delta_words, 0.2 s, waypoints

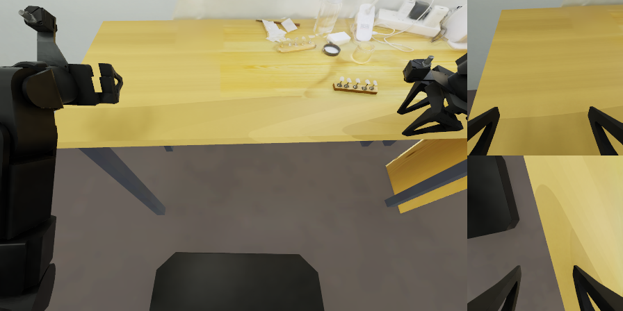R 362 329 280, -27 96 6, 22 0 98, 56. L -281 290 346, 1 58 82, 100 0 -2, 99. Base. Camera 386, 1 86 51, 100 -1 0

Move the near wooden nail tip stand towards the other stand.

R right 0 close 1 L right 0 tipaway 0 B510502501
